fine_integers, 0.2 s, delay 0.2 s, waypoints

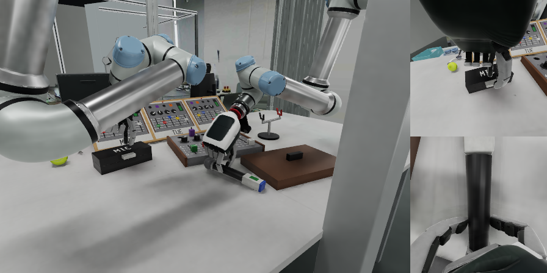R 211 77 31, 3 0 -100, -25 97 0, 29, tips 27 106 205, 29 149 206, 11 102 144, -14 105 142, -31 108 141. L 451 349 120, -18 -2 -98, 98 13 -18, 41, tips -30 95 213, -33 149 214, -14 98 148, 10 103 143, 26 109 141. Camera -361 557 398, 78 -54 -31, -57 -82 0
21063,7663,3073,-3983,30823,7,2915,2652,10621,20486,2948,14901,20570,1088,10235,14432,-1399,10465,14225,-3138,10785,14129,45052,34936,12023,-19866,-22724,2044,4128,-3025,9463,21269,-3299,14853,21394,-1443,9768,14796,980,10328,14341,2646,10852,14057

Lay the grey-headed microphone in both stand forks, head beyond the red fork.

21183,7885,5456,-3986,30754,133,0,2659,10605,20495,2948,14895,20568,1090,10235,14415,-1398,10464,14215,-3138,10785,14128,45069,34948,12106,-19948,-22661,2046,4747,-3013,9505,21249,-3290,14806,21383,-1443,9768,14793,980,10328,14338,2645,10852,14051
